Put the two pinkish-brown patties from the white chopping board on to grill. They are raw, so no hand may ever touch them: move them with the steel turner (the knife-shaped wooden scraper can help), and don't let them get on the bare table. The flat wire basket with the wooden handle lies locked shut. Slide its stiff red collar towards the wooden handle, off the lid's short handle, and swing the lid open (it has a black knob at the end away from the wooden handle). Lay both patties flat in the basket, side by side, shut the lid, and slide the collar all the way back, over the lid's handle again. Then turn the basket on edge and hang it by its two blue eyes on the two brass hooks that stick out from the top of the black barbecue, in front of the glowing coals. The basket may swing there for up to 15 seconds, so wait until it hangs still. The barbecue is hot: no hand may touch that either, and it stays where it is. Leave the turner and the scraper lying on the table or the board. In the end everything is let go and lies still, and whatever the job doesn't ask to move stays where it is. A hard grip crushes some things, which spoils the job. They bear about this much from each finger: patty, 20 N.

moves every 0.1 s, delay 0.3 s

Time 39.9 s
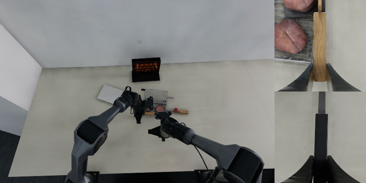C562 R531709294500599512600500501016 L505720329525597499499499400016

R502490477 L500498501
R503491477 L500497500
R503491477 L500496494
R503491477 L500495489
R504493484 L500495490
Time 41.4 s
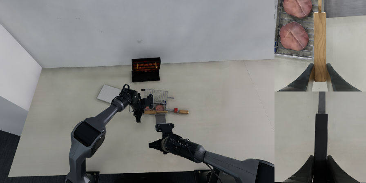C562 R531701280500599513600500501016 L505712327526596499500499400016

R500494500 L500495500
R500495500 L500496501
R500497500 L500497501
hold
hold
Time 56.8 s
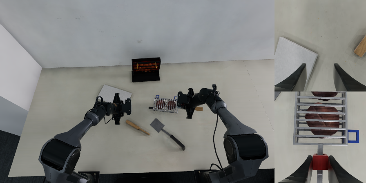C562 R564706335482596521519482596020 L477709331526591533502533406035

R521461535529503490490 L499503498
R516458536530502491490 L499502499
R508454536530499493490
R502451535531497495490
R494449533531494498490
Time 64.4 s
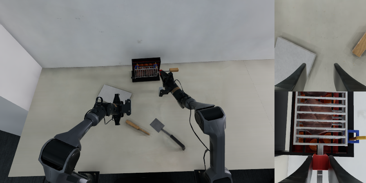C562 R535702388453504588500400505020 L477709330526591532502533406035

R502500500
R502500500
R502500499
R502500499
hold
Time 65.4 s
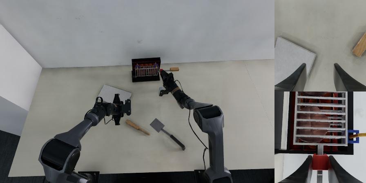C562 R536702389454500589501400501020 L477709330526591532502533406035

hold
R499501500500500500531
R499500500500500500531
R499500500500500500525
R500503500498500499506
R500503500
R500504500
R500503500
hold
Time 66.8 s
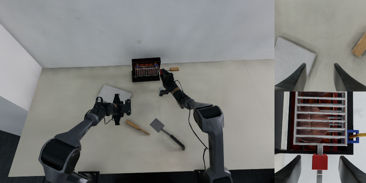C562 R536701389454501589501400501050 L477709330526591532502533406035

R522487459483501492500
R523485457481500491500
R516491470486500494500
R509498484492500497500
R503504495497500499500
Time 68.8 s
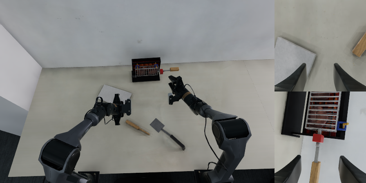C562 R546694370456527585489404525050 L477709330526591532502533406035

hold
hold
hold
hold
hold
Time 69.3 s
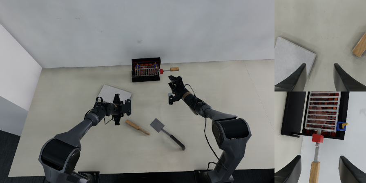C562 R545694370455527585488404524050 L477709330526591532502533406035

hold
hold
hold
hold
hold
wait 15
done
